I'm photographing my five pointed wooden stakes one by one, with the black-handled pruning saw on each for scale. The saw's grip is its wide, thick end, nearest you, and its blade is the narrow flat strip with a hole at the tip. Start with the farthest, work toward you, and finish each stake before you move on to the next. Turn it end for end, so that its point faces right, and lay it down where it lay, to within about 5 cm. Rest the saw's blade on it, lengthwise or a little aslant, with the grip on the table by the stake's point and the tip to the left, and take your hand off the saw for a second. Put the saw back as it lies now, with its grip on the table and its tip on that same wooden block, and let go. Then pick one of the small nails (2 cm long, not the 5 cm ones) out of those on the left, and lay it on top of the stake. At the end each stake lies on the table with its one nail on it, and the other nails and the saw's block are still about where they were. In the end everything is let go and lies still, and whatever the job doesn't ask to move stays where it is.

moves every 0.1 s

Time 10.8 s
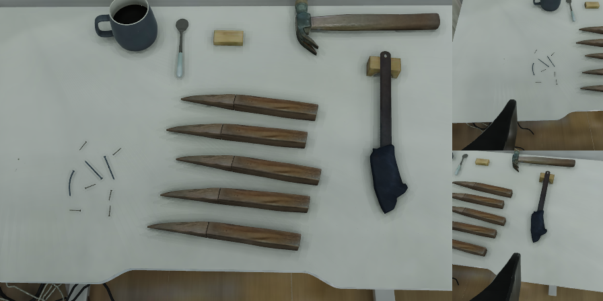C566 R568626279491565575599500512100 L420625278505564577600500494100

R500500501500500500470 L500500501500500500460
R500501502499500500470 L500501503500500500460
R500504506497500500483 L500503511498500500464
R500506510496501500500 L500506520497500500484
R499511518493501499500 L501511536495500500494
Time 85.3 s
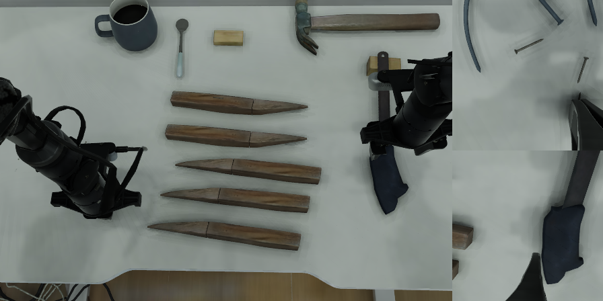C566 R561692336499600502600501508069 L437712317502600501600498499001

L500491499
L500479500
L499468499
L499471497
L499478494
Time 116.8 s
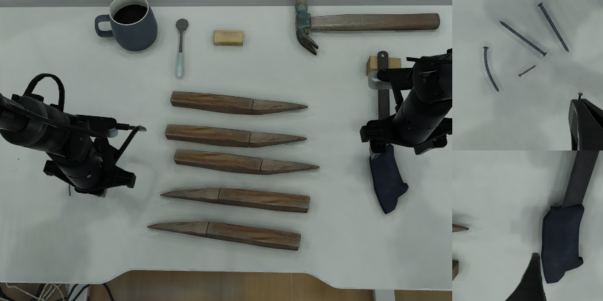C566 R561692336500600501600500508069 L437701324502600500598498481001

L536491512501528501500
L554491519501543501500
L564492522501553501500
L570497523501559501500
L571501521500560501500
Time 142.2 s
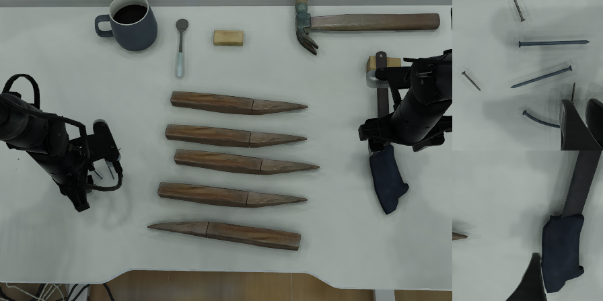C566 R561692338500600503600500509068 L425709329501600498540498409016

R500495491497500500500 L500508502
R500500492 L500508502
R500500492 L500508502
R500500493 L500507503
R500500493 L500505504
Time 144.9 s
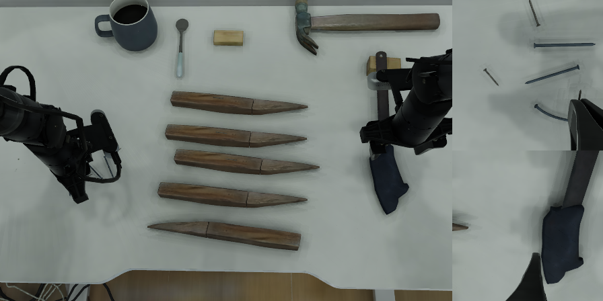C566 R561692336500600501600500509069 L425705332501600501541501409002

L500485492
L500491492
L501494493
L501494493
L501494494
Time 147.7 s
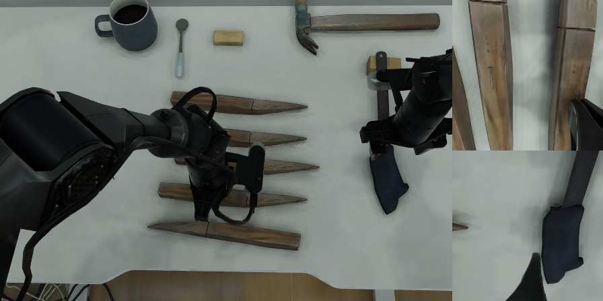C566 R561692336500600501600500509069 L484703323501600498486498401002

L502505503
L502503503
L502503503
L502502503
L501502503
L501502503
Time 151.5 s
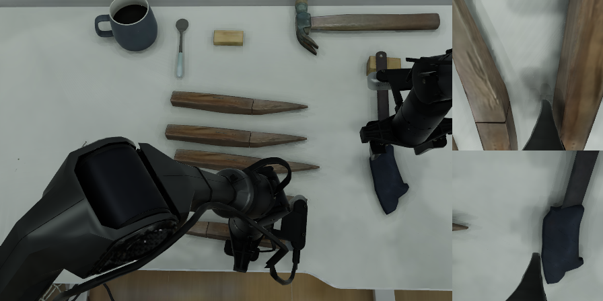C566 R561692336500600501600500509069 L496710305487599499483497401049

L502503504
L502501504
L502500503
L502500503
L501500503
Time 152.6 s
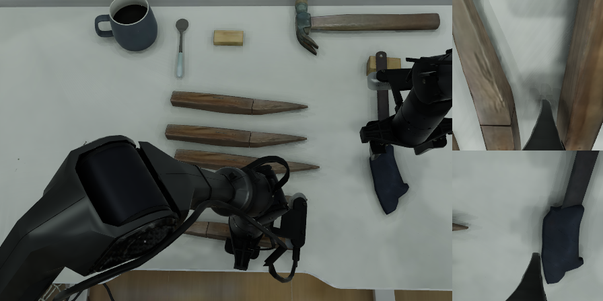C566 R561692336500600501600500509069 L497710306489599500484498401042

L500500499500501500460
L500500499500501500466
L499500499500501501475
L499500499500501501475
L500500499500501501475
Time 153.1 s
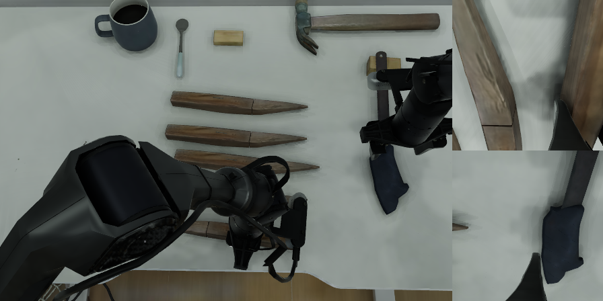C566 R561692336500600501600500509069 L497710306489599500484499401027

L500495499
L501490499
L500474499500496500490
L499460499500492500490
L495461499499476500490
L491471497498462501490
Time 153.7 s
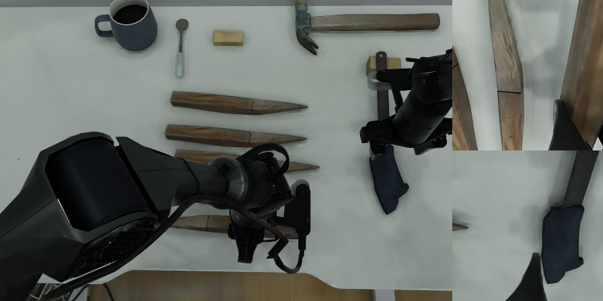C566 R561692336500600501600500509069 L497700307490599501495500400027

L486484497498447501490
L484492498498438501490
L484495499498433500490
L484496498497432500490
L485496498497432500490
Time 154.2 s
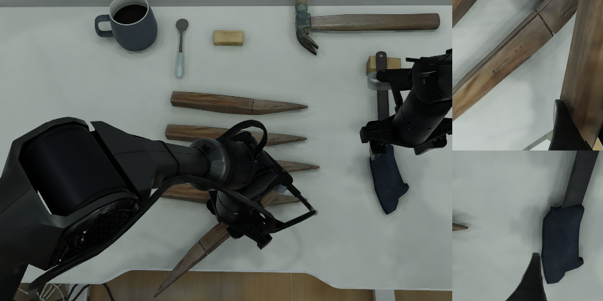C566 R561692336500600501600500509069 L491698307492599492571500429027

L487496499498432500490
L488497500499432499490
L489497501499432499490
L490496502500432498490
L490496502500432498490
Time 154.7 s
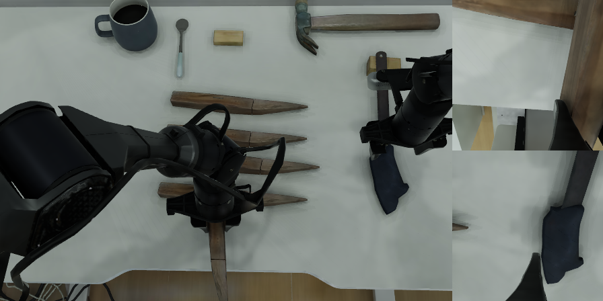C566 R561692336500600501600500509069 L485698307500599488599501514027

L490496502500432498490
L489497503500432498490
R500503499 L490499503500433498490
R500506499 L489501503500433498490
R499520498500498500500 L491511503501443498490
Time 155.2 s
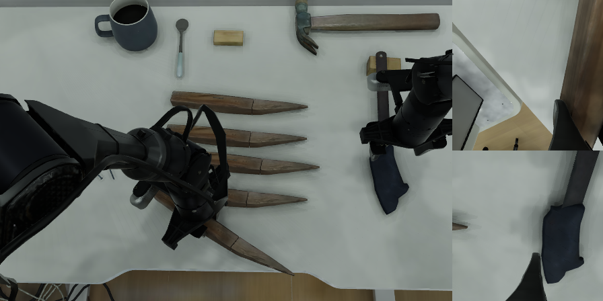C566 R562693336500600500600500509069 L480699308509599495551500586027

R499533498499497500500 L493520503501452498490
R499542499500497501500 L496527503501469498490
R499544501 L496532501499481499490
R499532504 L497525499499491500490
R498520506 L497517499499495500490
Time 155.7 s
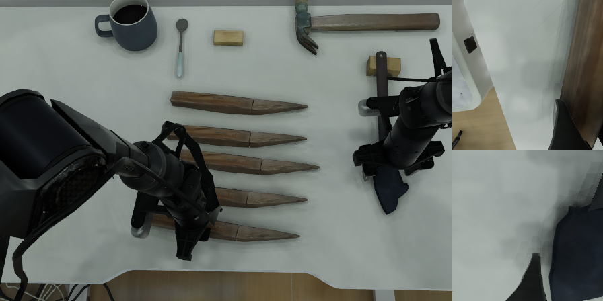C566 R562708333500600497599501511069 L479708309511599500519498598027

R498508509503499500500 L499508500
R498502509503499500500 L499503500
R499500509
R499500508
R499500507
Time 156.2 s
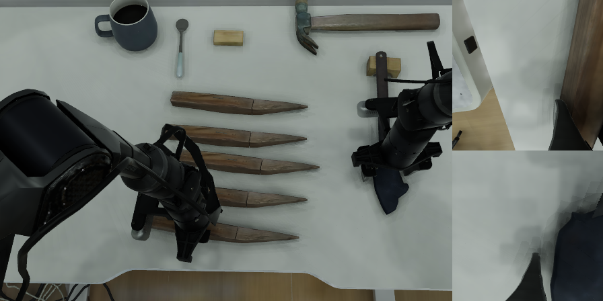C566 R561709333500600498599501511069 L479709308511599500518498598027

R499500507
R500500506
R500500504
hold
hold
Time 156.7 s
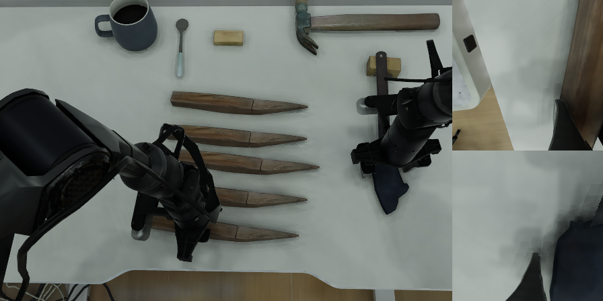C566 R561709335500600499599501512069 L479709309512599500517498599027

hold
hold
R500500500500500500460 L500501499500500500524
R500500500500500500460 L500501499500500500524
R500500500500500500460 L500500500500500500519
R500500500500500500460
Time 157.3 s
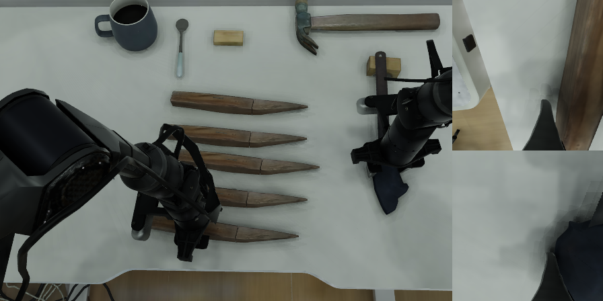C566 R561709335500600499599501512046 L479709309512599500517498599049

R500500500500500500460
R500500500500500500460
hold
R500495500 L499496499
R500491500 L500492500
R499478497500498500490 L498480501500502500500
R498466496500495500490 L498467504500504500500
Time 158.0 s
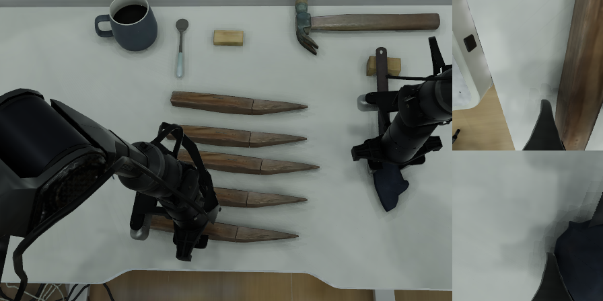C566 R561708336499600501599501512046 L479708309512599500517498599049

R493466485499485500490 L484468511500515501500
R488473475498475500490 L472475519500526503500
R482485464498464499490 L454486530501542504500
R479492460498457499490 L444492539502554504500
R478496459499453499490 L438494546503562503500
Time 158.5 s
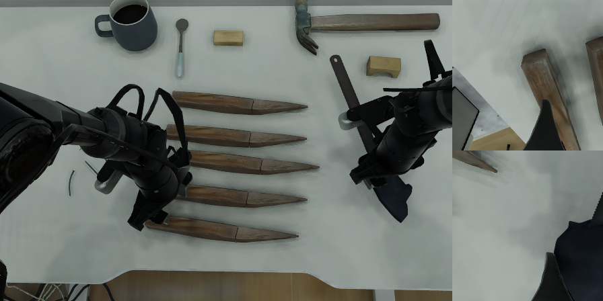C566 R555698326500600499587501550046 L464700318507600495559500581049

R477497462501452500490 L436496549504565503500
R477497463501452500490 L435498548504566503500
R478497463501452500490 L434499547504566503500
R478497463501451500490 L434499547505565503500
R478497463501451500490 L434499548505565502500
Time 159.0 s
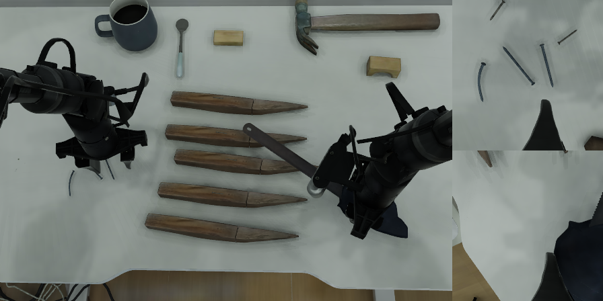C566 R546698312499600499537501593046 L437700338502600496600498506049

R480500465501455501490 L440499544505559501500
R482503468501459501490 L447499539504553501500
R488512477501471500490 L464498527503537501500
R493520484500482500490 L479498517502524500500
R498525490499492500490 L492498509501512500500
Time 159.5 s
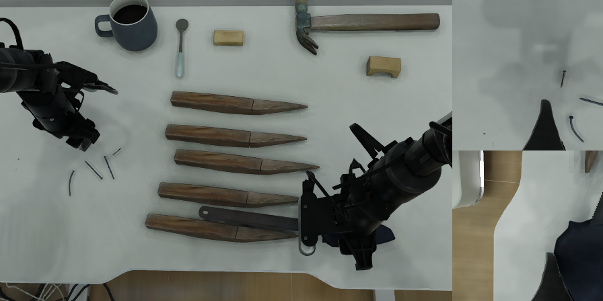C566 R539702303498600500492500600046 L421701350502600500587498451049

R501526492499497500490 L497498506501506500500
R502519495 L500497505
R501512498 L500497505
R500505500 L500497505
L500497505
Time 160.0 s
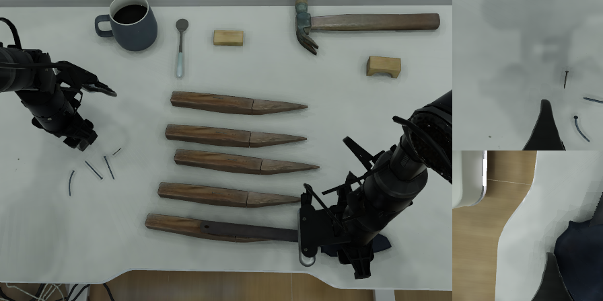C566 R539708302498600499490501599046 L420701350502600500585499448049

L500497504
L500498503
hold
hold
hold
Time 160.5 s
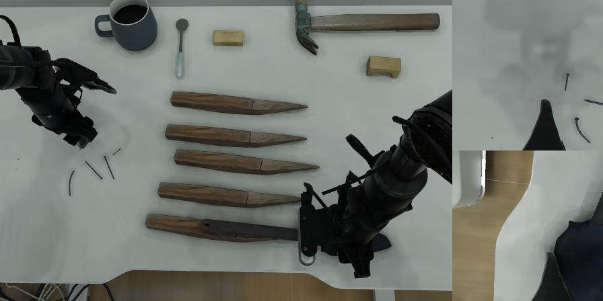C566 R539709302498600500491500600046 L420701351502600500585499448049

hold
hold
hold
hold
hold
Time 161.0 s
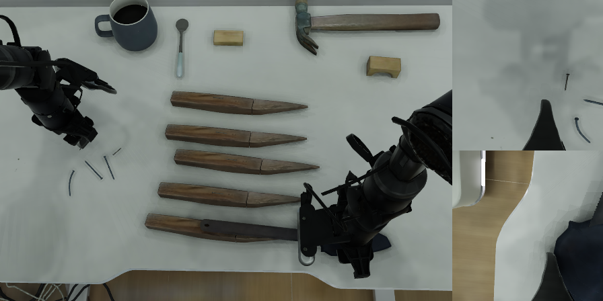C566 R539709302498600500491500600046 L420701351502600500585499448049

R501500499500500500524
R501500499500500500524
R501500499500500500520
hold
R500494499
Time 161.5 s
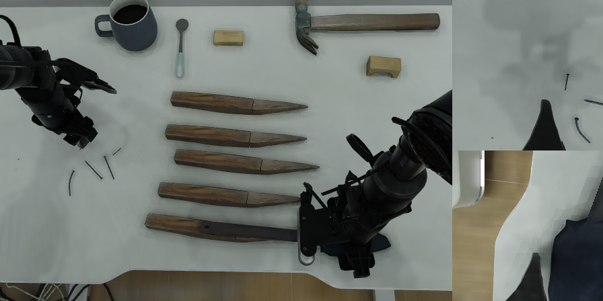C566 R539708302498600500491500600069 L420701351502600500585499448049

R500489500
R500473500
R502460498
R504463495
R506473495498500497500
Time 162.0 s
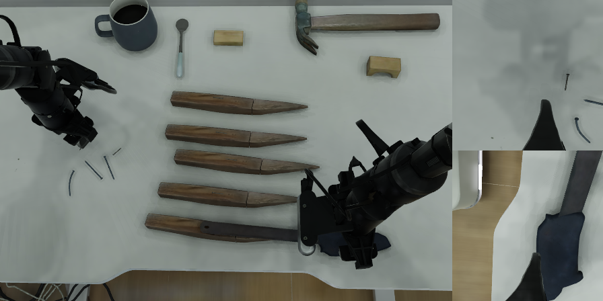C566 R537697304496600502491497600069 L420701351502600500585499448049

R505486494498499497500
R505494495
R504497495
R504498496
R503498496
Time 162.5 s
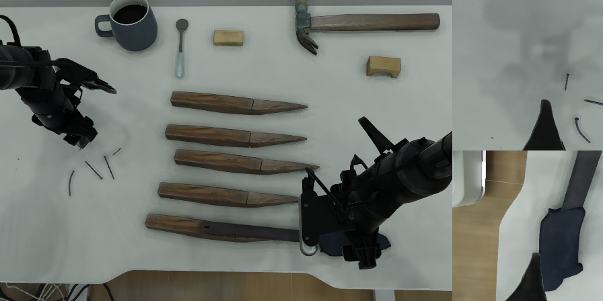C566 R538695303498600501490499600069 L420701351502600500585499448049

R504498496
R503499497
R502499498
hold
hold
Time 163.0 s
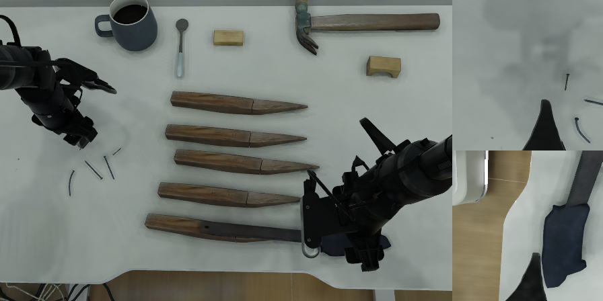C566 R539695302499600500490500599069 L420701351502600500585499448049

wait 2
R500503500
R500506500
R499517499
R498528498500500499500
R497535499
R496537501
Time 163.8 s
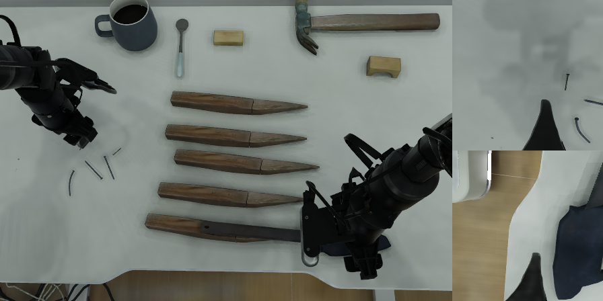C566 R540703300502600498490503599069 L420701351502600500585499448049

R494528505
R493518506500500501500
R494509506
R495505505
R496504505
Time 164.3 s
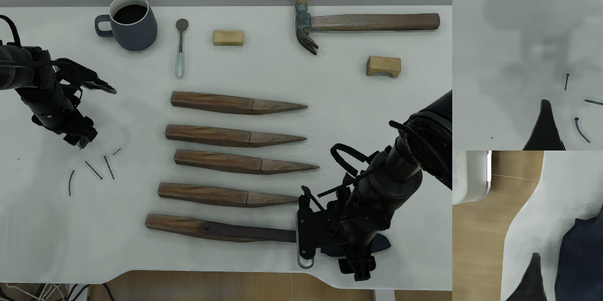C566 R539708300502600497490503599069 L420701351502600500585499448049

R496503504
R496503504
R496503504
R497502503
R498501502
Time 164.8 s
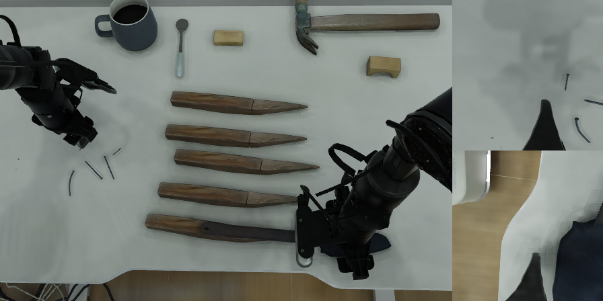C566 R539709301502600497490503599069 L420701351502600500585499448049

R499501501
hold
hold
hold
hold
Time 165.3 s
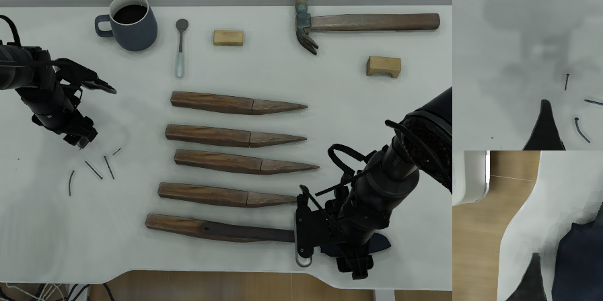C566 R539709301501600497490503599069 L420701351502600500585499448049

R499500500500500501460
R500500500500500500460
R500500500500500500460
R500500500500500500460
R500500500500500500460
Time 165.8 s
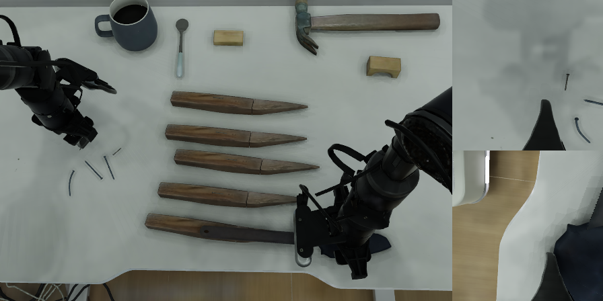C566 R538709301501600497490503599046 L420701351502600500585499448049

R500500500500500500460
R500495500
R501490500
R502476500500501500490
R502463501500502500490
R508466505498511500490
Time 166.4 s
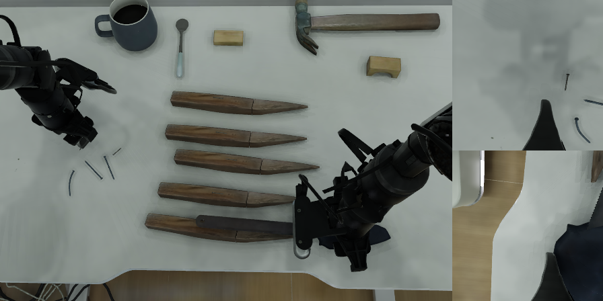C566 R537702304499600500491500600046 L420701351502600500585499448049

R514474509497520499490
R521486518497532500490
R523492527498541500490
R522495535499548501490
R523496537499550501490
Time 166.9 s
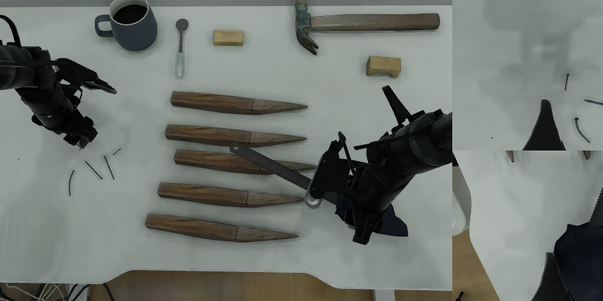C566 R546697313498600499538502593046 L420701351502600500585499448049

R524498536499550501490
R525499534498550501490
R524499534498550502490
R524499534498551502490
R523501533499549502490
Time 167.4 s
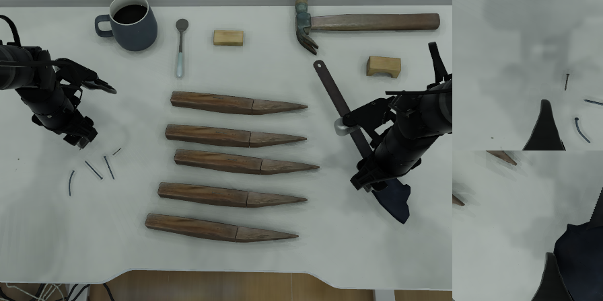C566 R555698328496600500588503548046 L420701351502600500585499448049

R522503532499547501490
R517512525499537501490
R513519517499528501490
R507523508499515500490
R503524504499508500490
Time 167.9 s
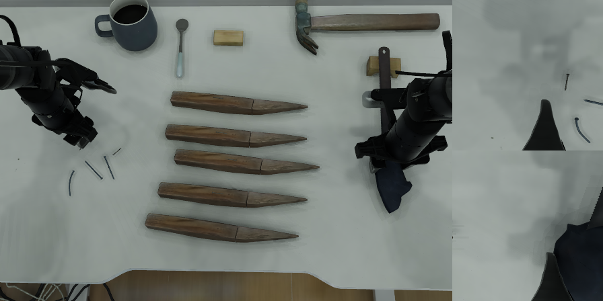C566 R561705335496600499600504509046 L420701351502600500585499448049

R501517504501504501490
R501510505
R501503505
R501500505
R501498504
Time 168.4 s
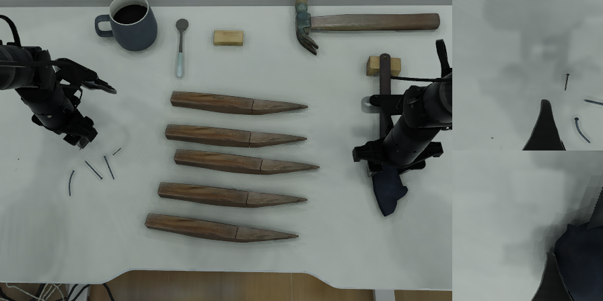C566 R561709335496600500600504506046 L420701351502600500585499448049

R501498504
R501498504
R501498504
R500498503
R500499502
R500499502
hold
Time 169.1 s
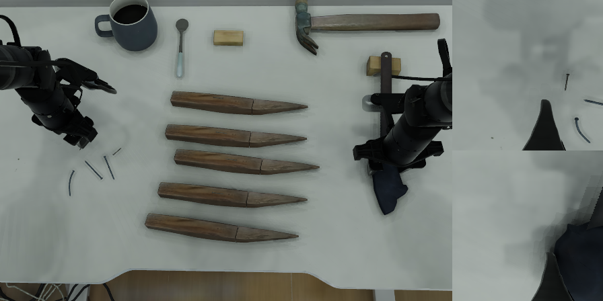C566 R561709336496600500600504506046 L420701351502600500585499448049

hold
hold
hold
R500499500500500500524 L500500500500500500466
R500499500500500500524 L500500499500500500466
R500499500500500500521 L500502499500500500480
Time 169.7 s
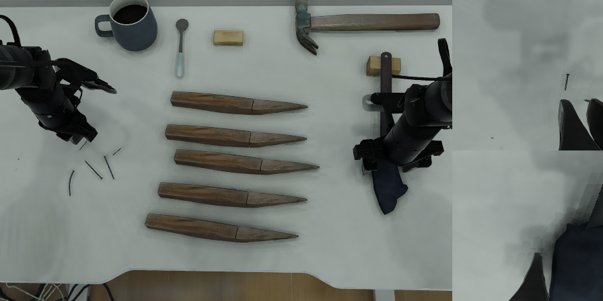C566 R561709336496600501600504506067 L420701351502600500585499448017

L500503499
R500491500 L500511499500502500500
R500482499 L500519497499503500500
R500458498 L500525497499503500500
R501438494 L500526500
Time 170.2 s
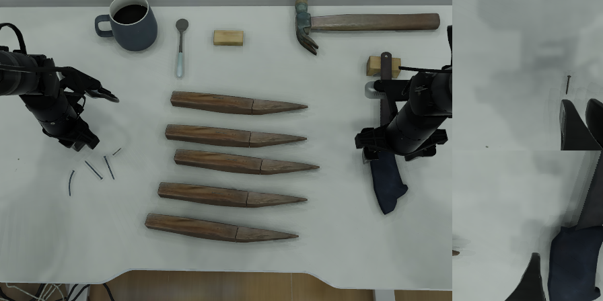C566 R561699339495600504600505506069 L420706349502600498584497446016

R502444491497500499500 L500519502
R503460489496500499500 L499512503
R503483488495500498500 L499507503
R503495490496500498500 L500506504
R503500493497500499500 L500506503
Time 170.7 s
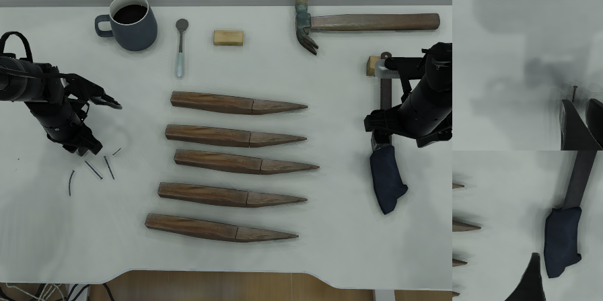C566 R561686338495600503600505505069 L420710349502600498584497446016

R502501495 L500506503
R502501495 L500505502
R501501495 L500503502
R501501495 L499502503
R501501496 L499502502
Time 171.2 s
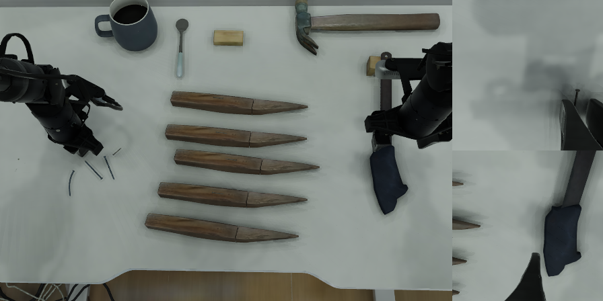C566 R561686337495600502600505505069 L420711349502600498584497446016

R501501497 L500502502
R501501497 L500502502
R501501498
hold
hold
hold
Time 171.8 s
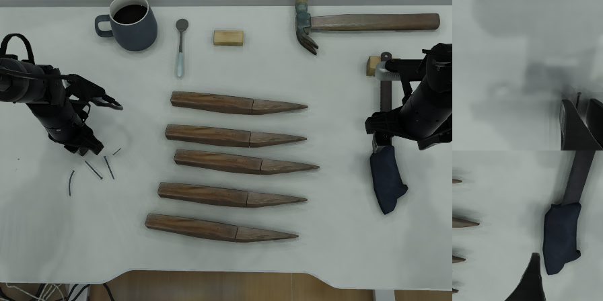C566 R561686337495600501600505506069 L421712350502600499584498445016

L500500500500501500485
L500500499500501500485
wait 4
L500496499
L500492499
L500480499
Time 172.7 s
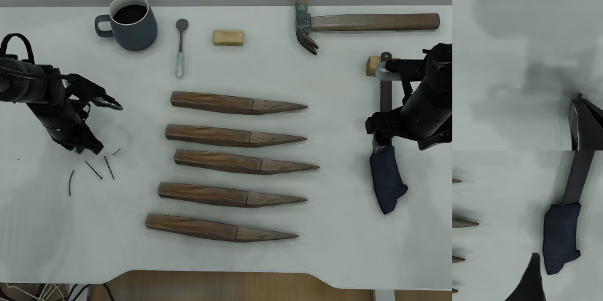C566 R561686337495600501600505505069 L421711350502600500583498445001

L500468499
L500467499
L500474497
L500485495
L500492494
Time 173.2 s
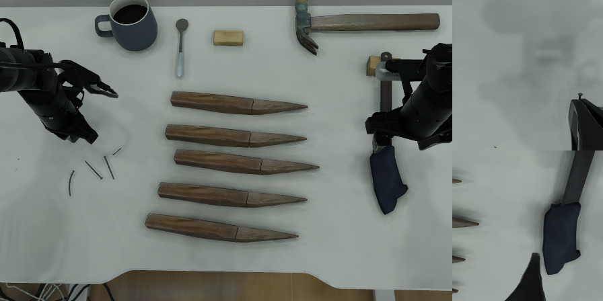C566 R561686337495600501600505505069 L420703352502600501583499444001

L500494495
L500495496
L500494496
L500494496
L500496497
